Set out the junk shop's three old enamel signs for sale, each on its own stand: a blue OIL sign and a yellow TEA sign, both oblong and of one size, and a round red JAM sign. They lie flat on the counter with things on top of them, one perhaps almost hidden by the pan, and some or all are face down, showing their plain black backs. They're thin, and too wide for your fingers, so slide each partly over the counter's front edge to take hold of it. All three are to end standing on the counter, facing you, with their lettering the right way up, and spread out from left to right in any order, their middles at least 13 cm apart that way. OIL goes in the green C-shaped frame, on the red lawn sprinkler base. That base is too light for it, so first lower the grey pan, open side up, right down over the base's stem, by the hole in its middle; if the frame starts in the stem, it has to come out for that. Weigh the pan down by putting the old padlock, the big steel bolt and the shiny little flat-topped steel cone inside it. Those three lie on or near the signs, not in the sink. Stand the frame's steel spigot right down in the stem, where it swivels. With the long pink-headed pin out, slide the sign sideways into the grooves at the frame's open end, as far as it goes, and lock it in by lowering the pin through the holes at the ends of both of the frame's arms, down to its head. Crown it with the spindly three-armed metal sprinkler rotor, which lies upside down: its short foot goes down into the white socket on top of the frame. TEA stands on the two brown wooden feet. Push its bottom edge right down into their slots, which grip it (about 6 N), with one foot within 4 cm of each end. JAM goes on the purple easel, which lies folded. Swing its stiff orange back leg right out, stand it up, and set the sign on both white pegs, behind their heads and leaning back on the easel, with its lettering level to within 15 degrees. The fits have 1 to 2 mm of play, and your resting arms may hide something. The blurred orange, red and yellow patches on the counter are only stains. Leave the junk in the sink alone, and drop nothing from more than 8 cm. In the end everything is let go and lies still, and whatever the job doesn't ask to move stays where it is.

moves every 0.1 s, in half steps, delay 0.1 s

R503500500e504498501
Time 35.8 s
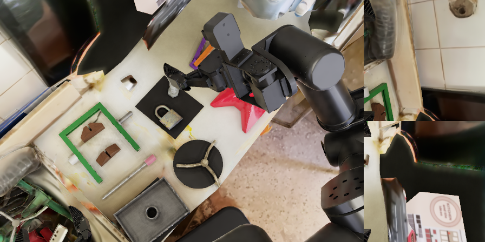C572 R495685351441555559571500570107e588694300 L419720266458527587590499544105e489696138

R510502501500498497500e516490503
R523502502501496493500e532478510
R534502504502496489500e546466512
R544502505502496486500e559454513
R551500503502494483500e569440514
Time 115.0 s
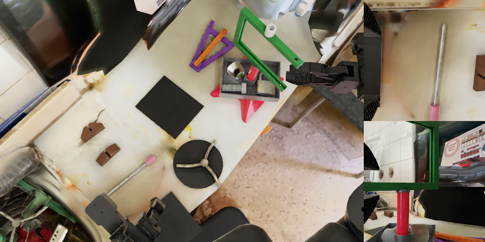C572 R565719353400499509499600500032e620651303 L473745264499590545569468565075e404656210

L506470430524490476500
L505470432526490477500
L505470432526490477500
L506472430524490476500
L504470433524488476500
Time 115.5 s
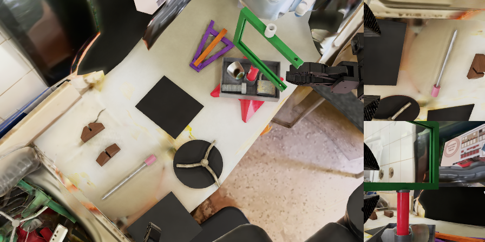C572 R565719353400499509499600500032e620651303 L475735251513572568555438556075e401658182

L504470433524488479500
L502472435524488479500
L502474435524490479500
L503470438526490477500
L503470438526490477500
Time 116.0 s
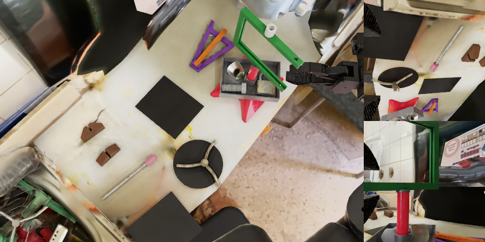C572 R565719353400499509499600500032e620651303 L477725237519548586535415540075e404654159

L501488457514494488500
L500504479
hold
hold
hold
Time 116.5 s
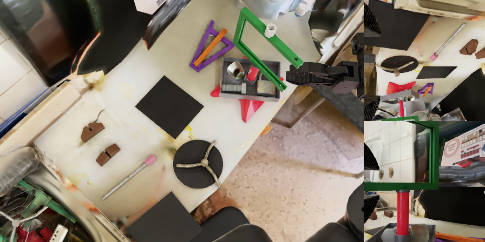C572 R565719353400499509499600500032e620651303 L477723231519542589529411536075e406653154

L500500500e501498496
L496504499502502504500e505494486
L491508495505502507500e513490471
L485514492509502511500e522488455
L484522488511502512500e532488440
L481530485511504512500e542488433
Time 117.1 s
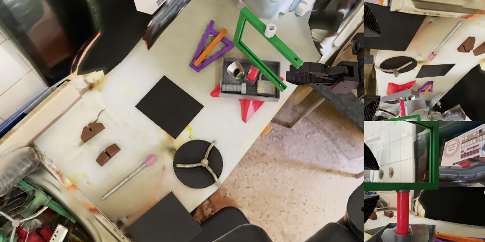C572 R565719353400499509499600500032e620651303 L475726230518538591535411530075e411652146

L481538480509504514500e554490425
L478546480509502514500e568498419
L480552477508500512500e581508420
L483558480508498510500e591520426
L491564481507496504500e601534433
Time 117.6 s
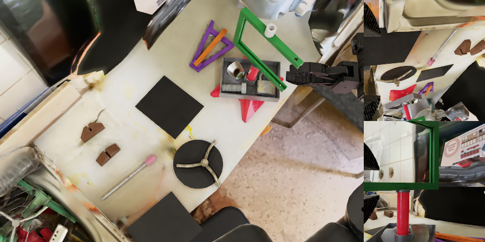C572 R565719353400499509499600500032e620651303 L472737224517532593544413522075e429653128

L498568485507494498500e610546444
L507570493507494493500e615556456
L517566502508492488500e618564472
L522560514509490484500e616570489
L531554525510488480500e612574504
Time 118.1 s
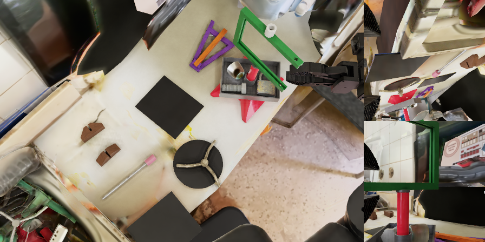C572 R565719353400499509499600500032e620651303 L477754222515525596535408518075e456665119

L537544536513488477500e606574517
L545534546516490474500e598572529
L545522552517490472500e588566537
L541514556516492474500e576558542
L537506555514492478500e563548541
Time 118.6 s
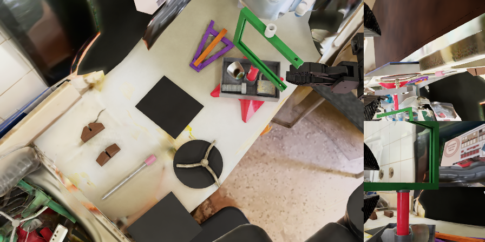C572 R565719353400499509499600500032e620651303 L489761234511508599509401507075e481682124

L526500548513494482500e549540536
L523498537511496485500e535528529
L511498524508498491500e519518517
L503498511e506508508
hold
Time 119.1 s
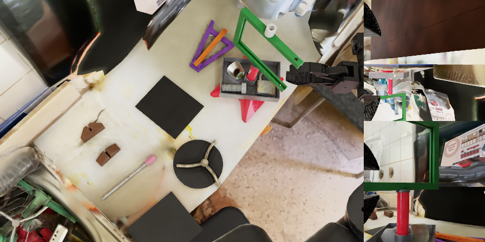C572 R565719353400499509499600500032e620651303 L493761240509500600500400500075e489688130

hold
hold
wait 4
L501500520500498500460
L500500538500498500460
L501498555500500500460
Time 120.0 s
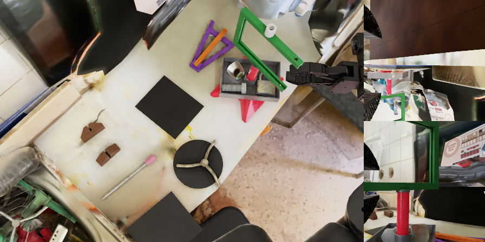C572 R565719353400499509499600500032e620651303 L493761243508500600500400500050e489690131

L503498562500500500477e486526522
L502496540501500499462e485518513
L505496513501502499468
L501500499500500500479
hold
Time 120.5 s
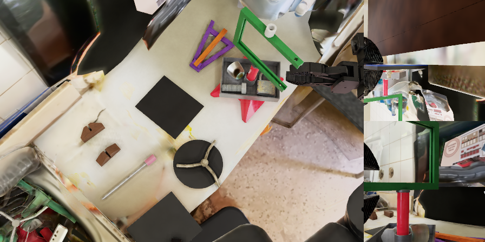C572 R565719353400499509499600500032e620651303 L494761251508500600499400500004e488692134

hold
hold
L501460499
L501420499
L502402513493506493496
L506404527482512487496
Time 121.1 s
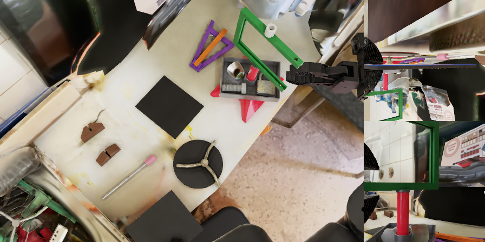C572 R565719353400499509499600500032e620651303 L495750252509504600497400504004e486687129

L507398536479514484496
L510398536479514484496
L510398536481514485496e457480482
L510398536481514485496e459494492
L507434522491510492496
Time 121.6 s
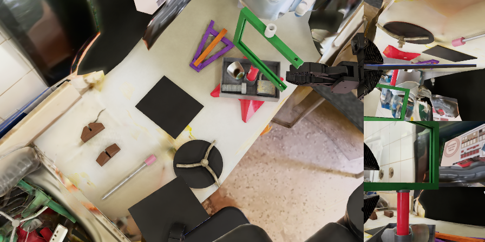C572 R565719353400499509499600500032e620651303 L497727261523523595484405527004e479680122

L499470510
hold
hold
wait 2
L497500506499500499496e500506503
L492504517498500496496e496518510
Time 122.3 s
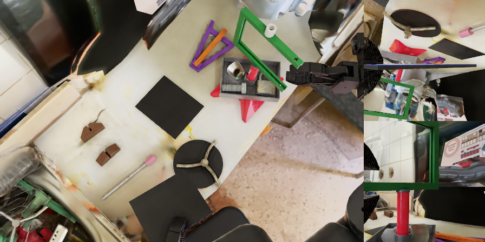C572 R565719353400499509499600500032e620651303 L497724262525522594484405527004e476682124

L485506532497498494496e490534523
L478508548494500492496e485550535
L478504563492502490496e478564551
L475498575492506490496e471572565
L481490580492510488496e463574577
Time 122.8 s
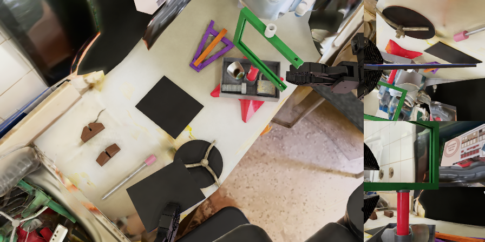C572 R565719353400499509499600500032e620651303 L493726274529527592477409534004e471692133

L486480584492514488496e455572589
L493466582492520488496e450568597
L500454578492524490496e444558606
L506444570494528492496e442546609
L511438559494530495496e442534609
